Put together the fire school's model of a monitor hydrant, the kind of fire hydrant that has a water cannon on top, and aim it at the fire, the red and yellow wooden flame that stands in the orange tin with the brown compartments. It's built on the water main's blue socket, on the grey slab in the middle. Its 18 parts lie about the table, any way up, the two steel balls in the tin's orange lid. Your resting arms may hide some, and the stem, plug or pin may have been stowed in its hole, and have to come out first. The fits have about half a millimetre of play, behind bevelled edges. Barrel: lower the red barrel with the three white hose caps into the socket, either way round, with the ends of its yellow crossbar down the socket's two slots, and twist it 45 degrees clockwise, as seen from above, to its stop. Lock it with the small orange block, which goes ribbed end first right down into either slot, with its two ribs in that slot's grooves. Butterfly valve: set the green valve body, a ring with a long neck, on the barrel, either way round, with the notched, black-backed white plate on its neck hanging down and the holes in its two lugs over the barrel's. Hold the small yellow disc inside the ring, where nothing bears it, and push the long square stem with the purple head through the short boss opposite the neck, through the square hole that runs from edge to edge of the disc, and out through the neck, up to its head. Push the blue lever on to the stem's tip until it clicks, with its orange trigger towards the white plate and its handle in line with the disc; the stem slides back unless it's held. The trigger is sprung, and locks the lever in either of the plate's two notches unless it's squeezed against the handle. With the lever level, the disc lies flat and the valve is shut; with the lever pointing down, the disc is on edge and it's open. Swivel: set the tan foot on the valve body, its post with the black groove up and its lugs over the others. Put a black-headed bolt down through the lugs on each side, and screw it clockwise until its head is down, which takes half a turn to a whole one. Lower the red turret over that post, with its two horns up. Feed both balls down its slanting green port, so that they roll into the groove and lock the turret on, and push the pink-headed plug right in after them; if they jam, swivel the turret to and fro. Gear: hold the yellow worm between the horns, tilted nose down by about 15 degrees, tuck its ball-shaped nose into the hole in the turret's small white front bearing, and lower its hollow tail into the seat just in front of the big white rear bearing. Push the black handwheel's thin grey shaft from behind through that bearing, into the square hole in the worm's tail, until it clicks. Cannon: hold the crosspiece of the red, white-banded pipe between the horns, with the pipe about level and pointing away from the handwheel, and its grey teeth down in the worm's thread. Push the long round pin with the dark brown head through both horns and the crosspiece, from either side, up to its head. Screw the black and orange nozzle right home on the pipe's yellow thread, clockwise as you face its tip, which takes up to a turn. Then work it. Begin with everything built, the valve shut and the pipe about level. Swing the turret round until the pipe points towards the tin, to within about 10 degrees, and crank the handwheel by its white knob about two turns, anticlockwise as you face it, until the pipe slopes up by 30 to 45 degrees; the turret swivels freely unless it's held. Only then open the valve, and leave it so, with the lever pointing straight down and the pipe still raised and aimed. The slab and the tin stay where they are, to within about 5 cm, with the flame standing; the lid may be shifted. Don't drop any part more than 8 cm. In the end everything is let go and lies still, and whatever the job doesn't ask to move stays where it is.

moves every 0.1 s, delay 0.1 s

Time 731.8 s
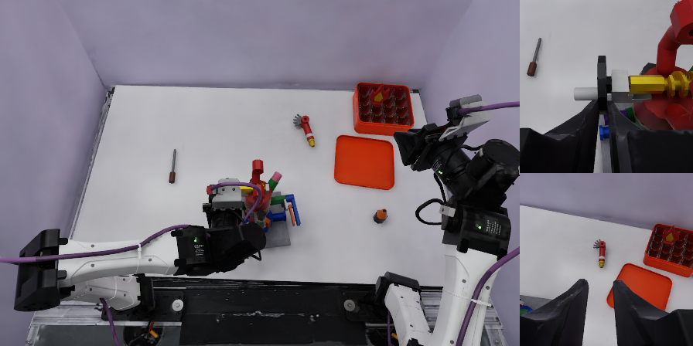C559 R574643362466512593594507533030 L483689347496522597600499505012

R491537527 L498493488
R495529527502504499500 L498491484
R495525528504505499500 L495493484498501503500
R495523529505505499500 L491496488497501505500
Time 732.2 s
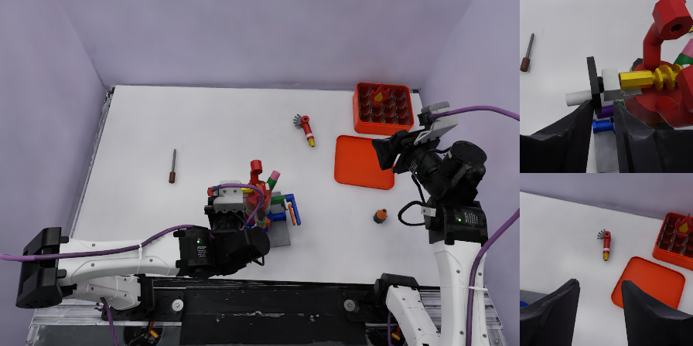C559 R570655367464517592593508535038 L485688345498524597600496503018

R494526529505505500500 L489498491496502506500
R493529530504504500500 L491499491494504507500
R493527531505504500500 L491500490493505508500
R492523530506504500500 L491499489493505508500
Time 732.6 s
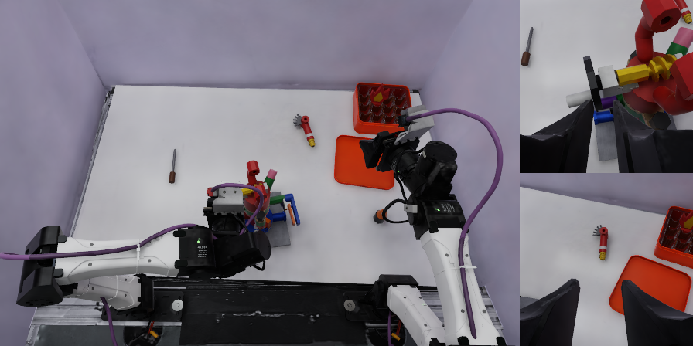C559 R567667375466518592594507533038 L485687342499528596600497502018

R491524530506504500500 L488491492493505505500
R491524529506504500500 L486484495494504502500
R491523528507503501500 L483479498495503500500
R491523529507503501500 L480478501491504501500
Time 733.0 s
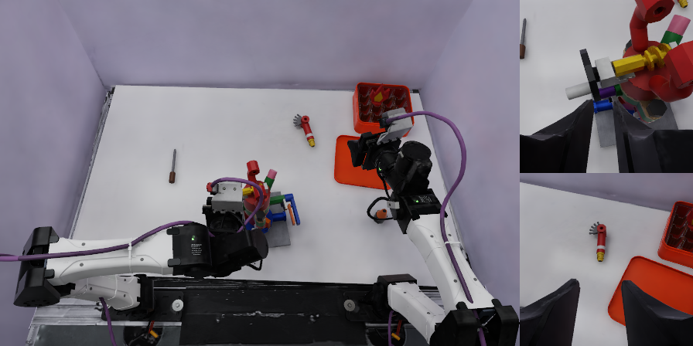C559 R563680383467519592594505532038 L486685340505536593600496497018

R490523529507503501500 L477482505488505504500
R489521528507503501500 L476486505485506506500
R488521528507503501500 L475487507484509505500
R489521528507503501500 L475487508483511503500
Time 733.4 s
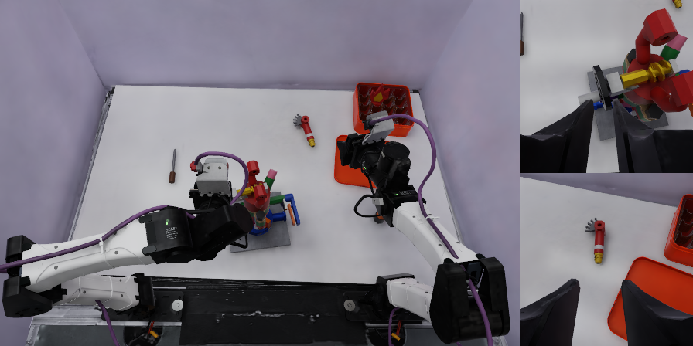C559 R560692391468520593595504531038 L481678343508545589599490496018

R489521528507503501500 L474487509483512502500
R489522527507502501500 L474483511487514499500
R489521526507502501500 L475482513491517497500
R488521526507502501500 L474481515495519495500
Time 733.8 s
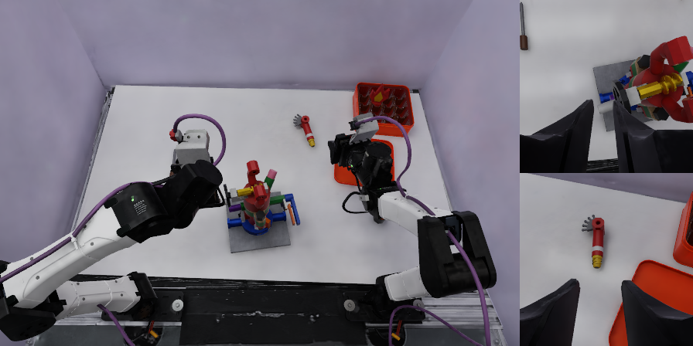C559 R556703400469520593595503530038 L473672349513557581599484495018

R492509519507502501500 L486484508498518496500
R491506521508502501500 L494481508504520495500
R490503526510502501500 L498479509509522495500
R487509531509502501500 L492477515513521495500
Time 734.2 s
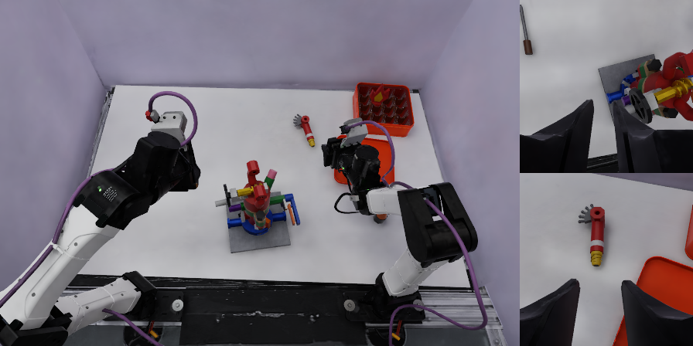C559 R554713404470521593595503530038 L465669354524560576597478487018

R485517533507502500500 L487476518517520496500
R486516533508502500500 L493480515519522498500
R487511533509502501500 L497484513518522500500
R488509531509502501500 L499485512519521502500
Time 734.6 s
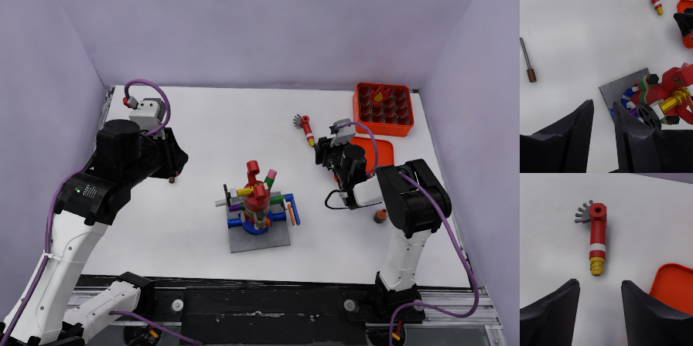C559 R550724413471521593596502529038 L458663360535549580593474475018

R489506527508501500500 L501485510519519503500
R489502524508501500500 L501487508519517503500
R491499521507501500500 L501488506517515504500
R493496515506501500500 L502490503514512503500
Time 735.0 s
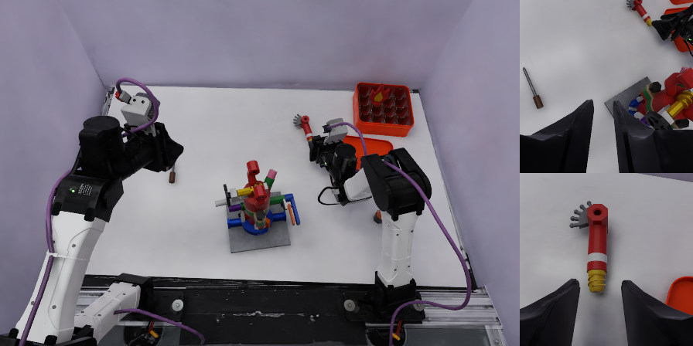C559 R547731420472518594596502529038 L456660364545539580589478460018

R494496513505501500500 L503492500510509503500
R494496512505501500500 L504497498507506503500
R494497512504501500500 L502499498505504502500
R494500511504501499500 L501500498504503502500
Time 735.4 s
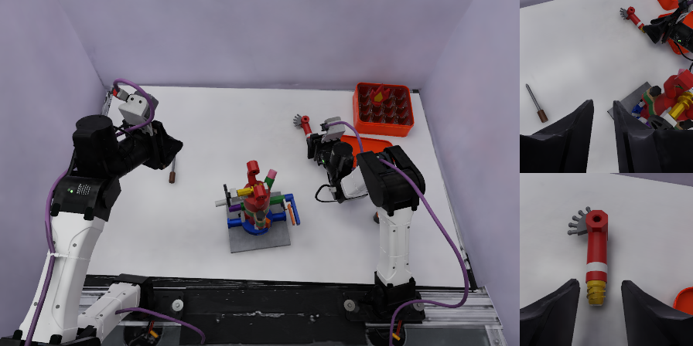C559 R546732423472516595596502528038 L457658365550534580587481454018

R494499510503501499500 L500501498504503502500
R494499511504501499500 L500501498503502502500
R494499510503500499500 L500500499503501502500
R495498508503500499500
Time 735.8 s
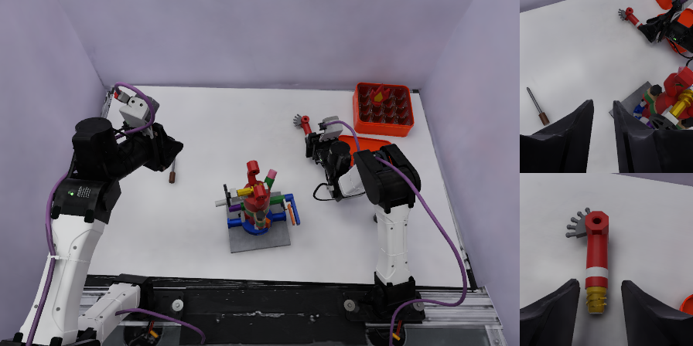C559 R546733425472516595596501528038 L457658365551533579586483451018

R496496505
R496495504
R496495503
R497495503
